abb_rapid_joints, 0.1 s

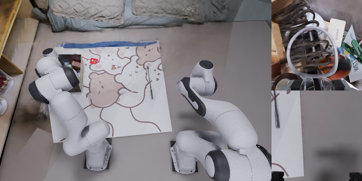R joints 1 -39 0 -159 -1 119 45, 322 -302 310, -2 -2 -100, 3 -100 2, 78. L joints 33 29 -1 -110 0 139 131, 530 642 137, 0 0 -100, -81 -59 0, 33. Camera -174 48 1219, 47 0 -88, 3 -100 1
T_ROB_R: MoveAbsJ [0.6,-39.4,0.4,-159.4,-1.0,118.9,44.9], vmax, fine, tool0;
T_ROB_R: g_MoveTo 78.0;
T_ROB_L: MoveAbsJ [33.1,28.9,-0.8,-109.7,0.3,138.5,131.1], vmax, fine, tool0;
T_ROB_L: g_MoveTo 32.8;

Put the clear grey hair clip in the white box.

T_ROB_L: MoveAbsJ [33.1,28.9,-0.8,-109.6,0.3,138.5,131.1], vmax, fine, tool0;
T_ROB_L: g_MoveTo 29.5;
